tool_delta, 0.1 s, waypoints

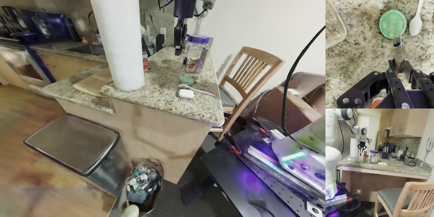R 77 111 509, 1 100 -4, -35 -3 -94, 23. Camera 239, 4 67 75, 100 -6 0

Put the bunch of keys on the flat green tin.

R500502517502498504477
